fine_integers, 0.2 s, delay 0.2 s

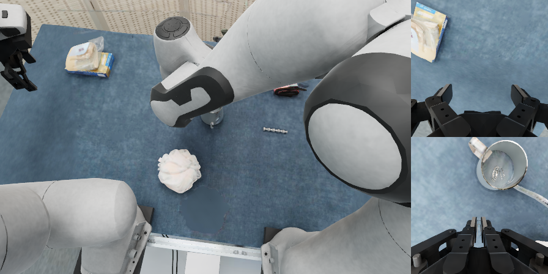R 360 123 93, -1 0 -100, -69 -73 0, 7. L 332 524 221, 0 0 -100, -91 -41 0, 85. Camera -1 -1 815, 36 6 -93, 16 -99 0
36013,12281,9345,29189,-11577,-135,672,33220,52424,22056,26416,-16989,-11,8489

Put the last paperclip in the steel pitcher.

37911,7999,10646,28013,-14215,-109,35,33219,52423,22055,26418,-16989,-10,8495
